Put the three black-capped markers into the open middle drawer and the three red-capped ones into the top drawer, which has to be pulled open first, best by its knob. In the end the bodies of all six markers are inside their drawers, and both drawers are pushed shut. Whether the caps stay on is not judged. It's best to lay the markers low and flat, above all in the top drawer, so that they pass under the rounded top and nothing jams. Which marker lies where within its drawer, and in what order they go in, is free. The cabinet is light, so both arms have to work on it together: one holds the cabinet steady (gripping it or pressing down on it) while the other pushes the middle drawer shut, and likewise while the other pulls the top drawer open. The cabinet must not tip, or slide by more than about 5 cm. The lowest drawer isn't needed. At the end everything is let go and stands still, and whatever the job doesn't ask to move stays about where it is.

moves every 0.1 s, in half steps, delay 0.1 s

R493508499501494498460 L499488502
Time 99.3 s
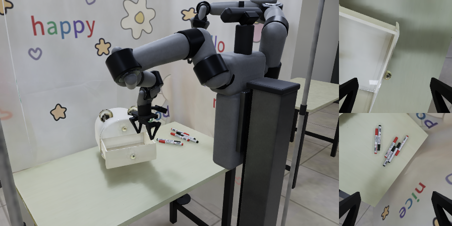C520 R528557592481595526520478596089e608501559 L476625515500600498568499427089e471536441

R487512502504488498460 L497476503500504500500
R473530498504476495461 L485462511501506498460
R463544495505468491482e476514519 L473452519503508500460
R455556494503462490500e469514515 L454456529504510501469e509462505
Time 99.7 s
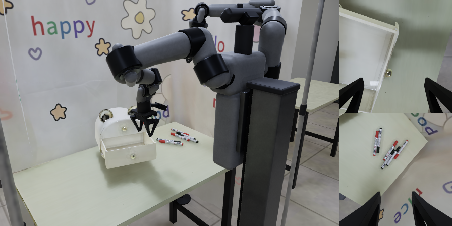C520 R524561593479595525509476597037e607504562 L476621516501600498565498424065e472534440

R451554493505458491500 L446468530503510500490e505468512
R447546492506458492500 L441470536503508500500
R448552490505458491500 L454474542503512497500
R449554489505458491500 L450474544503512497500
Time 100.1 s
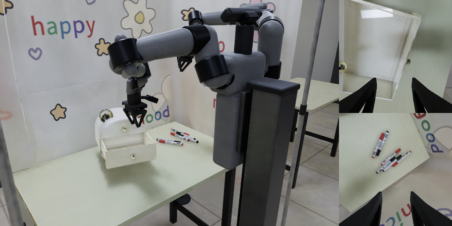C520 R515571593479595522481473594035e601507565 L465615522502600500560499420043e473529442

R452556491505460491500 L447474541503510497500
R451554496506460492500 L447474541503510500500
R453552497506460492500 L450476541501512498500
R467554496505460491500 L451476542501512498500
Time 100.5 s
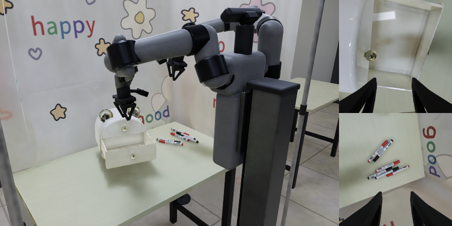C520 R505582591477596519453472584035e594510567 L454610530504600501555499416043e471530446

R480556499505460491500 L447474544503512500500
R505558507506460492500 L451478540503512497500
R522562508506460492500 L451480540503512497500
R536562510506462490500e518506500 L448480540501512498500
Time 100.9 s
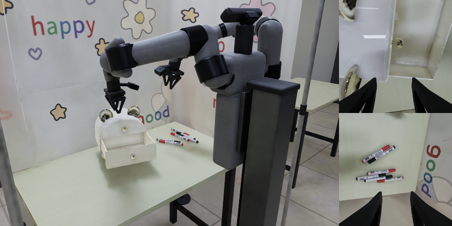C520 R501594591477596516429473565035e592513568 L443605537506600503548500412043e469533452

R541560514506464490500e518506500 L450480541501512498500
R538558517506462492500 L455480541501510498500
R536554520506462492500 L458482538501510498500
R541564516505464491500 L473488529501508498500
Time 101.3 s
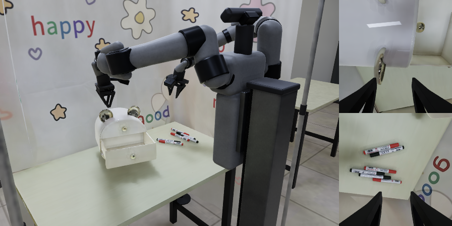C520 R508606592478597513412475541035e595515569 L432601545507600504542500409043e467536460

R542564512505462491500 L483492520501506498500e503492534
R541562514506462492500 L494496510e505484522
R538562514506462492500 L498490509
R537562513506462492500 L502490510
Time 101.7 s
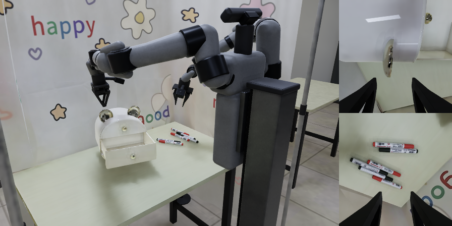C520 R515619594481598510403480515035e596519570 L428600546508600502540499408043e467537465

R538564511506460492500 L505494510
R535564506505460491500 L504496508
R533564504505460491500 L505496507e505486510
R532564506504458493500 L505498507e505482510
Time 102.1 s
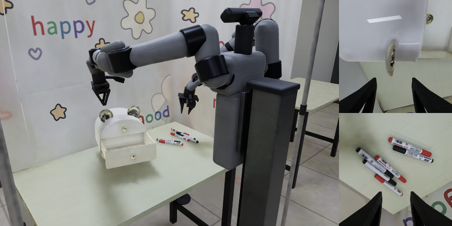C520 R523631597484598509402486487035e595524572 L428600547508600503539500408043e467536465

R535564506504458493500 L499496502
R536564504505460491500 L497496500
R533564501505460491500
R530562502504460493500
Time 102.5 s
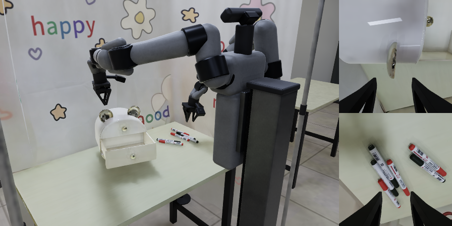C520 R530643599487599509409492460035e591530574 L429599548508600503539500408043e468534466

R528556500504464493500
R521540500502474494500e474518499 Le506486508
R515532497501478496500e477514499 Le505486510
R510526501503480497500
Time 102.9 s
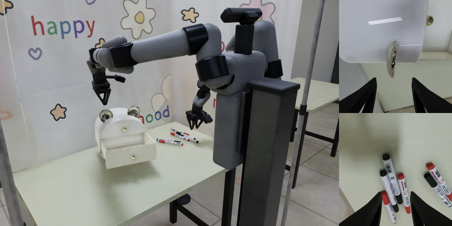C520 R536654600490599508419496442035e587535575 L428600547508600503539500408043e468533466

R509522502503482497500 L500496506
R514522499501484496500
R511518499500488497500
R508512499501490498500
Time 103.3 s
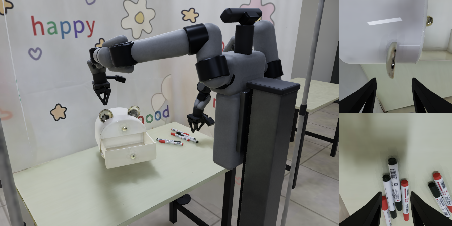C520 R537658601490599508425498434035e585538575 L429599548508600503539500408043e468532467

R507512498501490498500
R507512498501490498500 Le505488507
R506512500501492498500 Le506486508
R507510501501492498500
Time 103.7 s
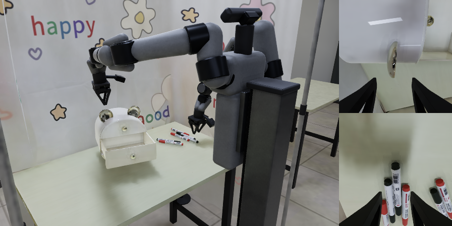C520 R539660601491599508428499430035e584539575 L428600548508600503539500408043e469531467

R504508501501492498500 L500496503
R503504500
hold
hold
